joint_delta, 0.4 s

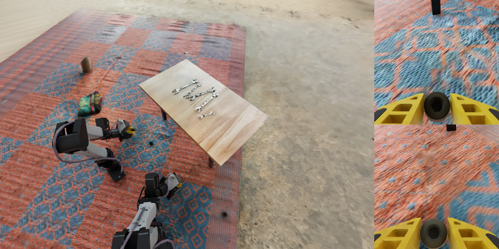R joints 52 72 11 8 44 43, 229 -108 43, 81 -7 -58, -10 -99 -2, 23. L joints 64 80 13 3 57 62, 212 339 44, 86 -15 -49, -20 -98 -4, 23. Camera 148 -276 909, 36 40 -84, 75 -67 0

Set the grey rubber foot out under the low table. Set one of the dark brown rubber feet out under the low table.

R244470487641265209489 L262443440741319166489
